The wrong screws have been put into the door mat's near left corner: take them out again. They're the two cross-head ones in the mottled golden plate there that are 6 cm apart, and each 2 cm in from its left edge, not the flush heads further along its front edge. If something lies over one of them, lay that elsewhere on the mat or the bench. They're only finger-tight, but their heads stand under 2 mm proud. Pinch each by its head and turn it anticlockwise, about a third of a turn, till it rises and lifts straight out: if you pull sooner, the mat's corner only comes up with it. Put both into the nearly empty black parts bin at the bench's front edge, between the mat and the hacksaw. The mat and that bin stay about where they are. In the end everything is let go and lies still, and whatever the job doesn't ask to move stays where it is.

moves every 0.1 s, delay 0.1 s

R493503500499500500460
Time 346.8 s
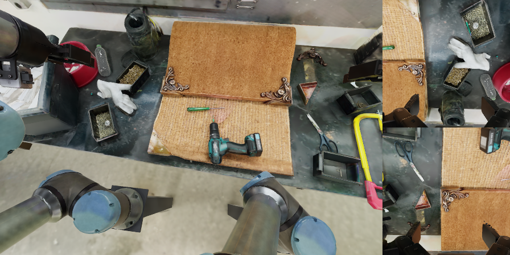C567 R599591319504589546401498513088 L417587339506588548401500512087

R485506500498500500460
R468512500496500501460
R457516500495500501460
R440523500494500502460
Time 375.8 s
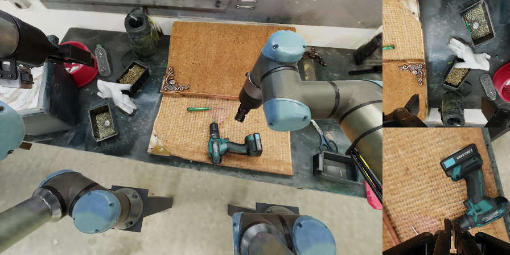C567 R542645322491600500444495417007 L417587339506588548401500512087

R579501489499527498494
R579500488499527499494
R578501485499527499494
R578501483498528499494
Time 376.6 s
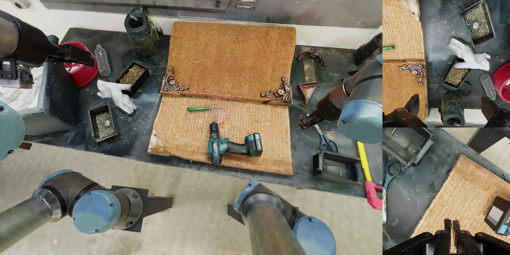C567 R595645310496600501406496467007 L417587339506588548401500512087

R568501458499525498494
R566501456498524499494
R564502453499523499494
R563503453499523499494
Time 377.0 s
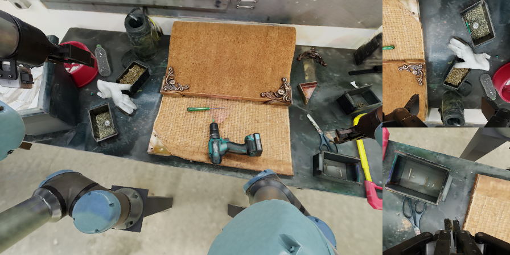C567 R623645293498600501400498501007 L417587339506588548401500512087

R555516459499520499494
R547529465499518499494
R529540478499511500494
R516541487499506500494
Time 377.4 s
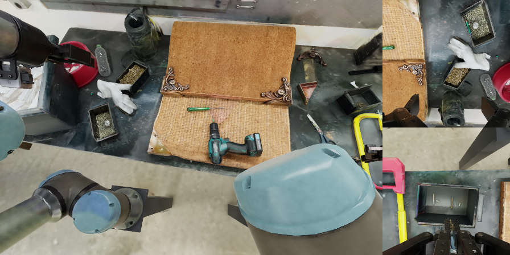C567 R639651281500600500402500522007 L417587339506588548401500512087

R503533496
R501524498
R500512499
R500506500
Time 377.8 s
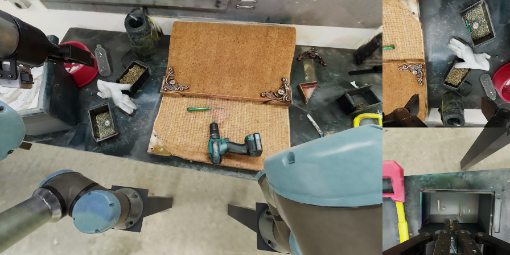C567 R641662279500600500403500525007 L417587339506588548401500512087

R499502499
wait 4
R500506500496500501494
R500511499491500502494
R500523499482500504494
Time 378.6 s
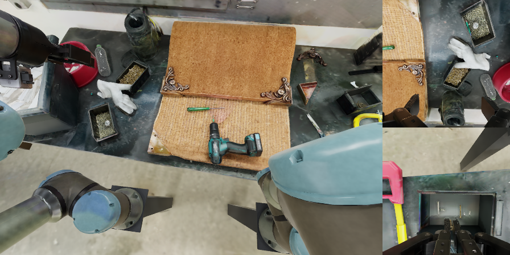C567 R641664279499600497403500525007 L417587339506588548401500512087

R500531498476501506494
R500538499478500506494
R500537499484500504494
R500529500492500502494
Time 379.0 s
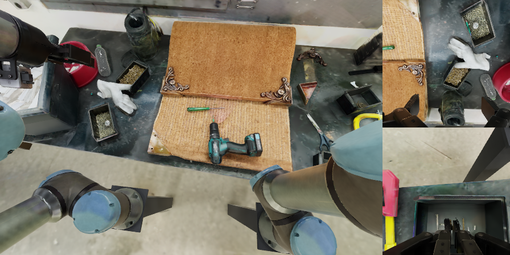C567 R641675278493596472403500525007 L417587339506588548401500512087

R500522501496500501494
R501510501
R500505500
hold
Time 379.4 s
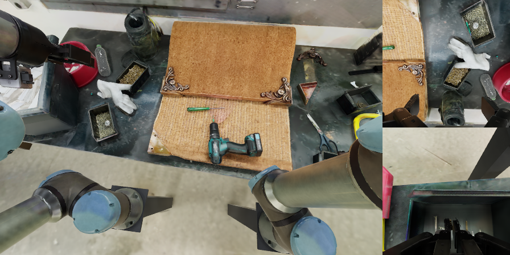C567 R641682278491594467403500525007 L417587339506588548401500512087

hold
R500500500500500500514
R500500500500500500507
R500500500500500500507
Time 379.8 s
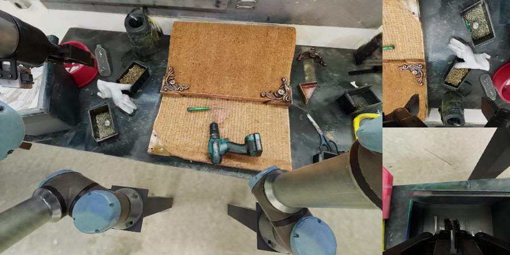C567 R641682278491594467403500525016 L417587339506588548401500512087

hold
R500492501502500499516
R500485501504500499517
R500467501509501498516
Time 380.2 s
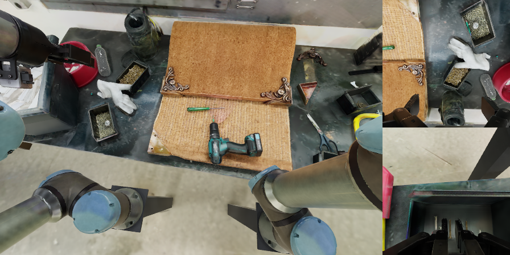C567 R641680279492595469403500525026 L417587339506588548401500512087

R500456501512500497500
R500442501516500495500
R500438502517500495500
R501443501516500496500
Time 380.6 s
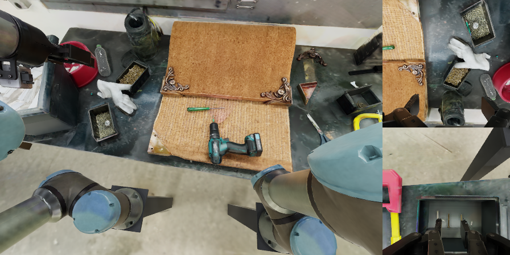C567 R641662279496599486403500525030 L417587339506588548401500512087

R501451502513500497500
R501467501509500498500
R500475501506500498500
R501489501503500499500
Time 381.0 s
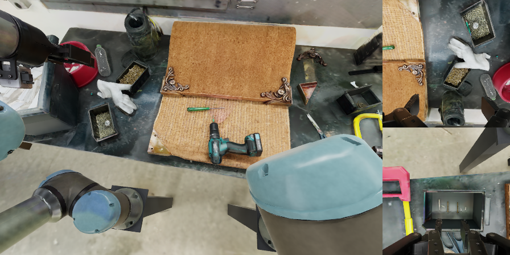C567 R641648279499600499403500525030 L417587339506588548401500512087

R500494501
hold
hold
hold
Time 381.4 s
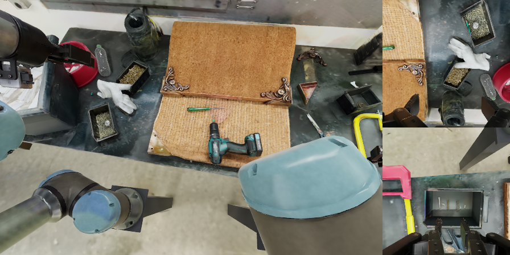C567 R641647279500600500403500525030 L417587339506588548401500512087

hold
hold
hold
hold
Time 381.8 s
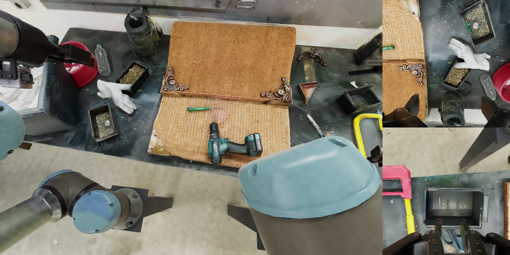C567 R641646279500600500403500525030 L417587339506588548401500512087

hold
hold
hold
hold
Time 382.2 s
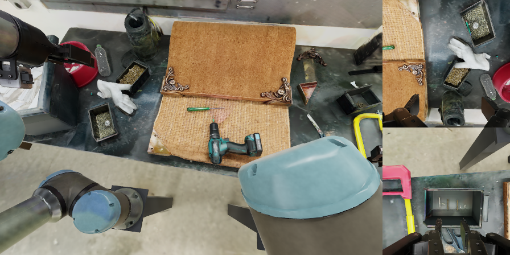C567 R641646279500600500403500525030 L417587339506588548401500512087

hold
hold
hold
hold
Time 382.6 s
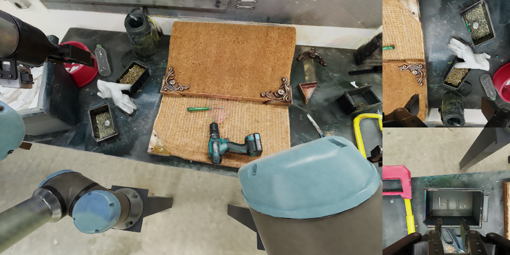C567 R641646279500600500403500525030 L417587339506588548401500512087

done
